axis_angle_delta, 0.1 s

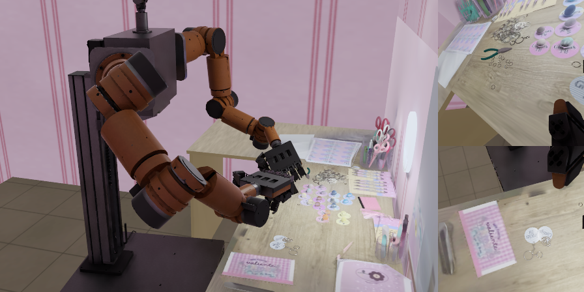R 495 -212 115, -16 15 -98, -89 -44 8, 51, tips -96 -73 150, -103 -125 153, -79 -143 151, -37 -90 44, -19 -109 35. L 572 152 17, 14 36 -92, 82 -56 -9, 51, tips -96 74 149, -103 121 142, -79 144 151, -37 91 43, -18 109 35. Base. Camera 584 -1640 856, -15 93 -34, 99 16 0

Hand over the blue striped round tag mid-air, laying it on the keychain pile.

right position: 0.0 0.0 0.0; rotation: 0.70 0.24 -0.67 0.2; gripper: 5.0; thumb: 0.0 0.0 0.0; index: 0.1 0.1 0.0; middle: 0.0 0.1 0.0; ring: 0.0 0.0 0.0; little: 0.0 0.0 0.0
left position: 0.0 0.0 0.0; gripper: 5.0; thumb: 0.0 -0.1 0.1; index: 0.0 0.0 -0.1; middle: 0.0 0.0 0.0; ring: 0.0 0.0 0.0; little: 0.0 0.0 0.0
base: 0.0 0.0 0.0
